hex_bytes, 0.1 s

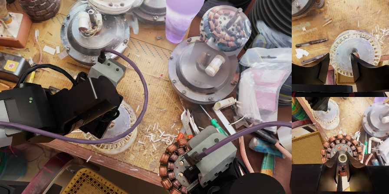R 84 533 38, -47 60 64, 80 -2 60, 15. L -114 654 168, 26 86 44, 84 2 -54, 54. Camera 748, 0 95 30, 100 0 0

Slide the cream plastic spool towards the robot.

8027FC803800800800FFF7EF8018107FC7EF7FFD97
